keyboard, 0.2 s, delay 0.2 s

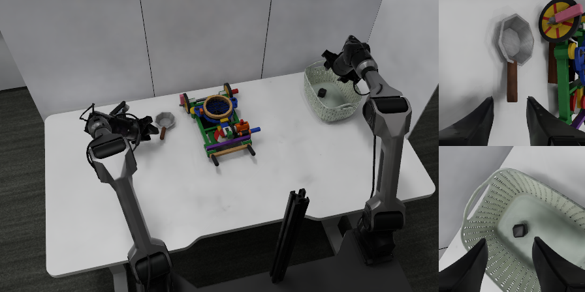R 387 1087 1084, -3 86 51, 75 36 -56, 45. L -221 1175 894, 60 71 38, 72 -68 13, 32. Camera 1231, 0 81 58, 100 0 0

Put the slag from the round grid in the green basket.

-
